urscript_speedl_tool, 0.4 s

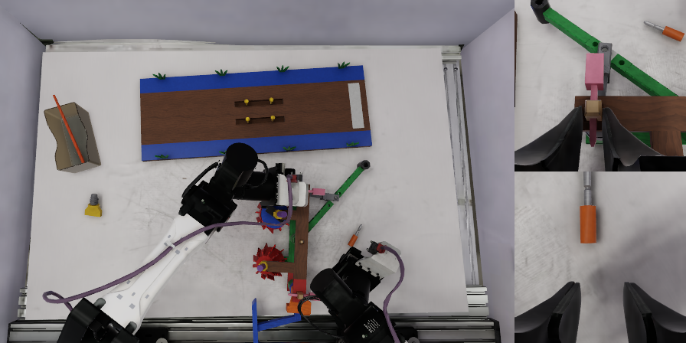R 234 793 -111, 37 74 56, 86 -4 -51, 33. L 101 698 53, 94 33 -3, -4 2 -100, 12. Camera 841, 1 99 13, 100 -1 0

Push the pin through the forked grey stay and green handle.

speedl(in_tool([-0.001, -0.001, -0.001, 0.00, 0.01, 0.01]), a=5) # right
rq_move(154) # right
speedl(in_tool([0.000, 0.000, 0.001, 0.00, 0.00, 0.00]), a=5) # left
rq_move(255) # left
